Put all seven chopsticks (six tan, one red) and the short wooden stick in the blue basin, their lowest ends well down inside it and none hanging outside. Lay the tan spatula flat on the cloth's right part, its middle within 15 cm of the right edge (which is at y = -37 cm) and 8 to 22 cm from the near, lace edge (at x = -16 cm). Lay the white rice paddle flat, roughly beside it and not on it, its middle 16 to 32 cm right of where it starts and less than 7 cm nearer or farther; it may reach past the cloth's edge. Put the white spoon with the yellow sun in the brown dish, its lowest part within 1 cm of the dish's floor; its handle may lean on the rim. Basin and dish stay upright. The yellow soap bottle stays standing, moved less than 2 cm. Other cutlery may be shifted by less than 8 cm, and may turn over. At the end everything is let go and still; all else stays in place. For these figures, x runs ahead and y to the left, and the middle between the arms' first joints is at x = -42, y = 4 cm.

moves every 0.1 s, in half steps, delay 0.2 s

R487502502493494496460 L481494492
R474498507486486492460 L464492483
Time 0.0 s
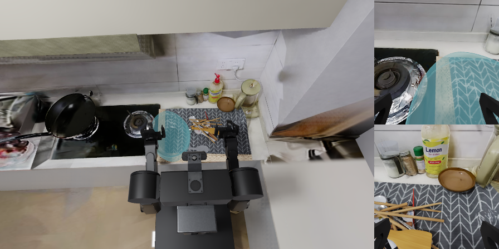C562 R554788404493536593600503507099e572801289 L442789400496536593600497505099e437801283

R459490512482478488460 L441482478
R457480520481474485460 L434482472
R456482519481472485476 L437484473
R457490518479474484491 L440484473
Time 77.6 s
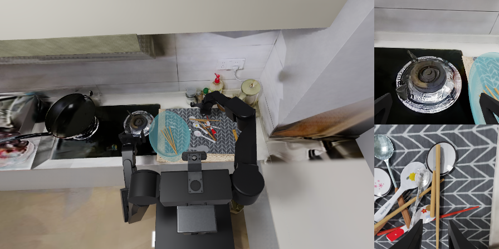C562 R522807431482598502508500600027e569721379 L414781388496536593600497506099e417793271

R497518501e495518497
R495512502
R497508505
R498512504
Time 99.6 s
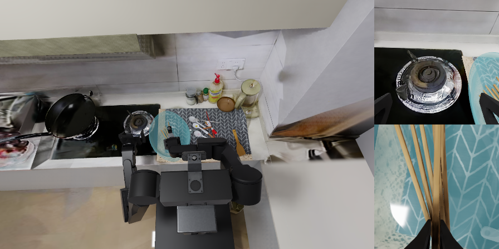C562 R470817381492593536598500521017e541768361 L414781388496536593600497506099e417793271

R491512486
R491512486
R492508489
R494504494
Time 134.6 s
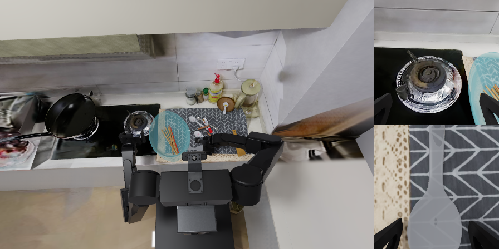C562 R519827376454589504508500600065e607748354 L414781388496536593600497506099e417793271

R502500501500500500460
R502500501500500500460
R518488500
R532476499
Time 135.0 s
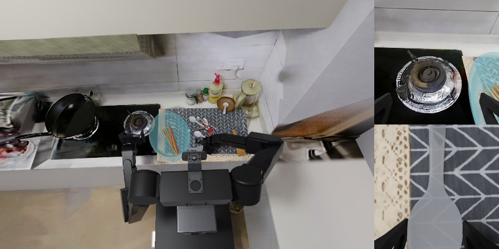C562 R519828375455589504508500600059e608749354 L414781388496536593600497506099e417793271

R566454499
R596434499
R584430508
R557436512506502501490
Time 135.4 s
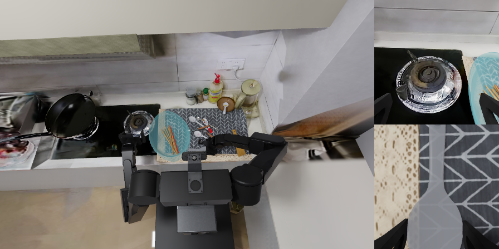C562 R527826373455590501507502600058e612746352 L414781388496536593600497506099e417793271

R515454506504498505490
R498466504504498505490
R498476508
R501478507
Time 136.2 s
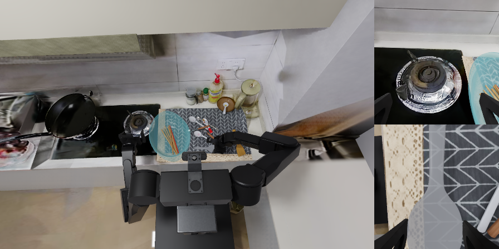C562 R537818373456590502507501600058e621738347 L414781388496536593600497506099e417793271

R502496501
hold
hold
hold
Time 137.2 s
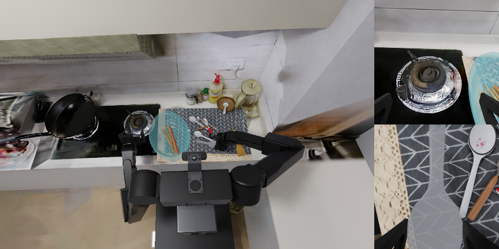C562 R540814378456589515527497596058e624736343 L414781388496536593600497506099e417793271

R520506484497536501490
R520508484497536501490
R518510478495534502490
R519510481495534502490
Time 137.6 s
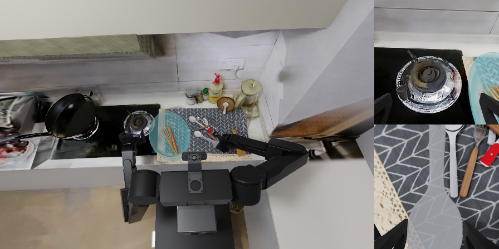C562 R546814378462589527553497585058e628738337 L414781388496536593600497506099e417793271

R520508484495536502490e507526470
R520508484495536502490e504530471
R518510483496536503490
R519508485497536501490
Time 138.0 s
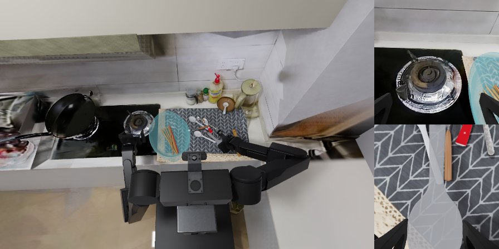C562 R551814378470589535575498567058e630741332 L414781388496536593600497506099e417793271

R516510483496536503490
R511512483496534503490
R508514484496534503490
R500516487495534504490
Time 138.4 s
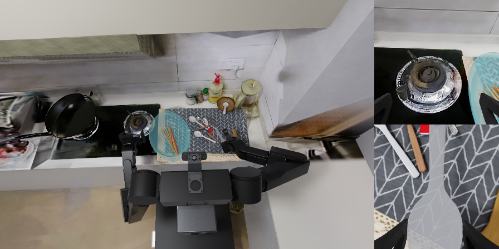C562 R559814378483589543591497542058e630744329 L414781388496536593600497506099e417793271

R496520486496532507490
R500524487497532505490
R500538487496518503490
R490544488495502504490
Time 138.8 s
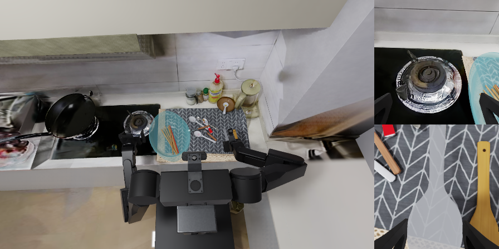C562 R564815379495588546599498515058e629749327 L414781388496536593600497506099e417793271

R499548488
R511546492e494526481
R509542491e493524483
R502534492
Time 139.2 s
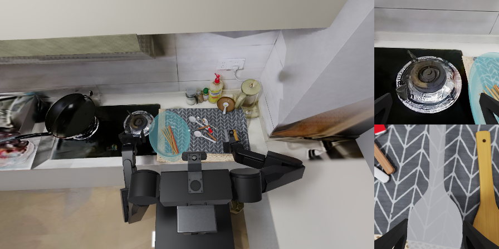C562 R564819378494588547599500512058e628752326 L414781388496536593600497506099e417793271

R497532494
R494532494
R496536491
R497538489
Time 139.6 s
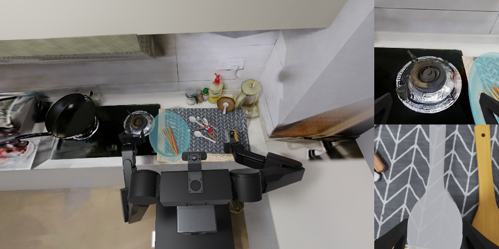C562 R565822378495588547599500511058e628754324 L414781388496536593600497506099e417793271

R497534489
R495528488496502500515
R495524488496502500515
R494522490496500500514
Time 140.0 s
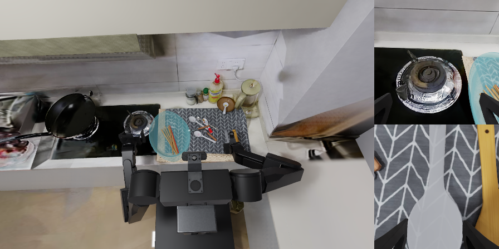C562 R565824378495588547599500511059e627755324 L414781388496536593600497506099e417793271

R494522490
R496522491
R496516491
R498508495
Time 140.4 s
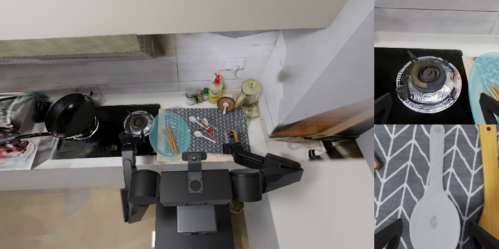C562 R565826378495589546599500511072e627756324 L414781388496536593600497506099e417793271

R499504497
R499504497
R499504497
hold
hold
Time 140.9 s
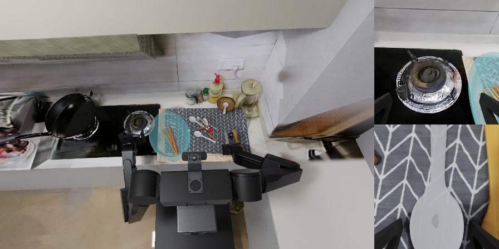C562 R565827377495589545599500511072e626757323 L414781388496536593600497506099e417793271

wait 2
R501482498
R499464497
R499432493
R498406487505498503500
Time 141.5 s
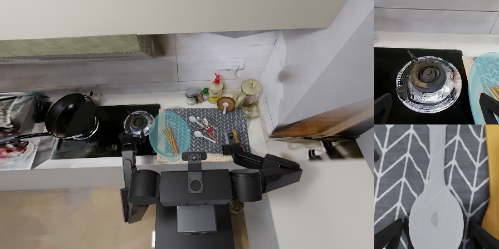C562 R565827376496590543600499510072e627756323 L414781388496536593600497506099e417793271

R502392488508496502500
R500394484508496502500
R495414488506496501500
R495434493505494503500
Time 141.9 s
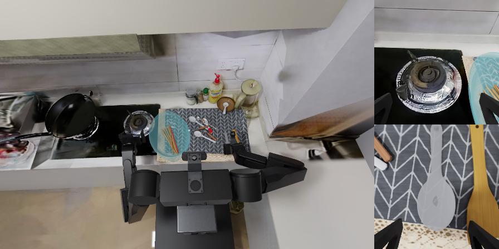C562 R565814372497590543600500509072e629751323 L414781388496536593600497506099e417793271

R499460497504496500500e509484496
R504474500
R503482504
R499488497
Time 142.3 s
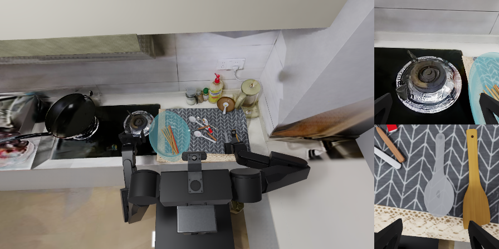C562 R565806371496590544599499511072e631747324 L414781388496536593600497506099e417793271

R499488497
R499488497
R503490499
R506492501
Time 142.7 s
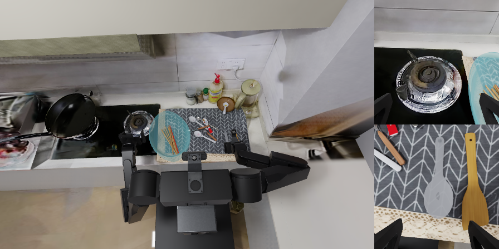C562 R564805371495589545599500511072e631747324 L414781388496536593600497506099e417793271

R506496501
hold
hold
hold
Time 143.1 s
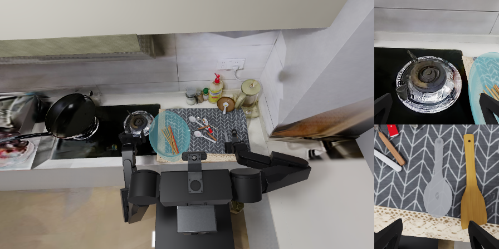C562 R565804371496589545599499511072e632747324 L414781388496536593600497506099e417793271

hold
hold
hold
hold
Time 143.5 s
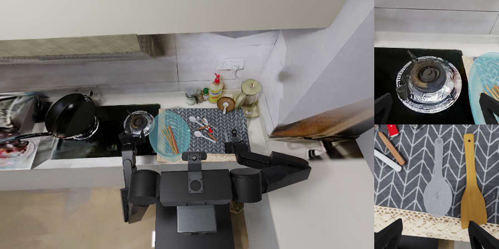C562 R565804371496589545599499511072e632747324 L414781388496536593600497506099e417793271

hold
hold
hold
hold
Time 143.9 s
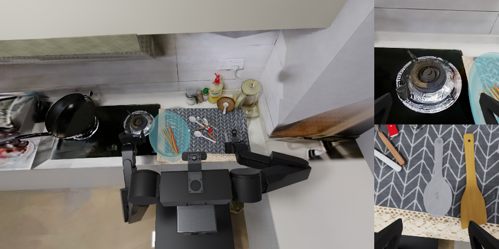C562 R565804371496589545599499511072e632747323 L414781388496536593600497506099e417793271

hold
hold
hold
hold
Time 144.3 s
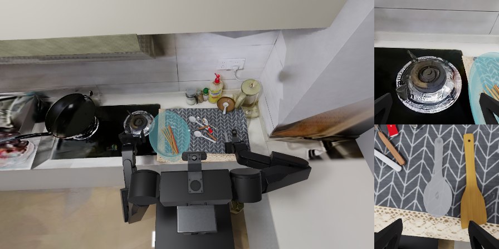C562 R565804371496589545599499511072e632747323 L414781388496536593600497506099e417793271

done
